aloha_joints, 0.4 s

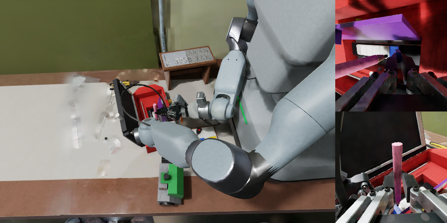R joints -63 79 -37 75 27 29 72, 396 -61 143, 91 -26 -33, -31 -94 -13, 13. L joints 12 -68 71 -60 40 -30 21, 393 -23 38, -9 -50 -86, -18 86 -48, 7. Camera 379 439 911, -3 -54 -84, -100 8 -1
[0.218, -1.179, 1.239, -1.049, 0.698, -0.524, 0.367, 0.07, -1.092, 1.371, -0.642, 1.315, 0.467, 0.507, 1.248, 0.13]

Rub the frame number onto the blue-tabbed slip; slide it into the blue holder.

[0.214, -1.179, 1.245, -1.048, 0.696, -0.523, 0.366, 0.00, -1.118, 1.395, -0.592, 1.266, 0.450, 0.521, 1.196, 0.00]
